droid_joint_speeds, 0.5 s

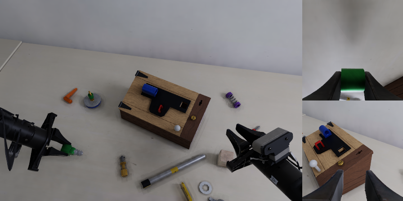R joints -17 92 -23 -66 -63 25, 335 -217 175, 75 62 -24, 64 -77 0, 25. L joints 18 97 -35 -49 48 -37, 250 250 59, 15 -55 -82, 99 9 12, 27. Camera 9 -63 697, 59 12 -80, 20 -98 0

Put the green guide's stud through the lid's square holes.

[0.00, 0.00, 0.00, 0.00, 0.00, 0.00, 0.76, -0.91, 0.10, -0.59, 1.53, -0.18, -0.73, 1.00]
